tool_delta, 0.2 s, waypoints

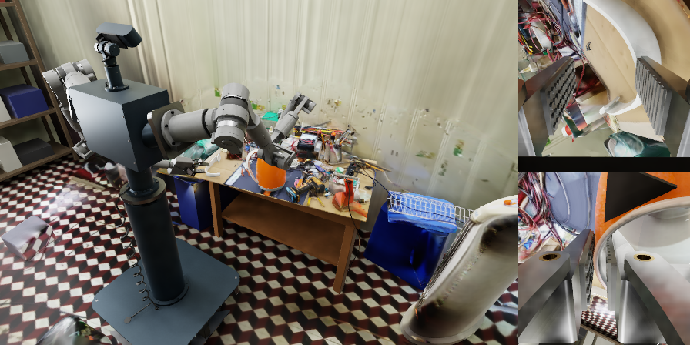R 62 691 1326, -29 89 36, -20 31 -93, 7. L -296 850 1372, 71 43 55, -54 84 4, 43. Camera 910, 0 54 84, 100 0 0

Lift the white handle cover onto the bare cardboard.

R484492503490501483493 L497488481500501499502
